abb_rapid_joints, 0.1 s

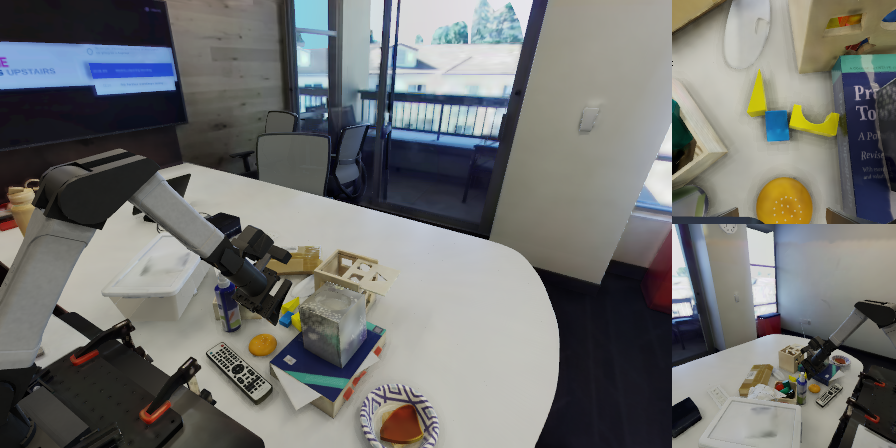R joints -9 128 69 0 -2 -2, 446 -70 93, 52 -6 -85, -12 -99 -1, 74. Camera -14 -529 654, 79 43 -44, 48 -88 0
MoveAbsJ [-9.4,127.9,69.3,0.2,-1.6,-1.7], vmax, fine, tool0;
g_MoveTo 74.0;

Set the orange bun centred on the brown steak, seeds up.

MoveAbsJ [-9.3,132.4,68.5,3.0,-0.6,-0.3], vmax, fine, tool0;
g_MoveTo 73.7;
